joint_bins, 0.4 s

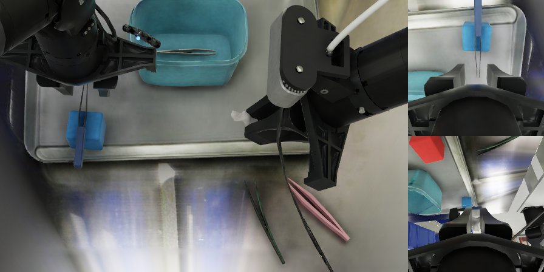R joints 22 87 -59 44 57 -82, 252 -77 142, 3 65 -76, -99 12 6, 11. L joints -31 113 -83 4 61 -31, 342 109 60, 10 1 -99, 5 100 1, 31. Camera -4 2 713, 39 -3 -92, -3 -100 3

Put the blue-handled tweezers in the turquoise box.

128 128 128 128 128 128 12 128 128 128 127 128 128 96
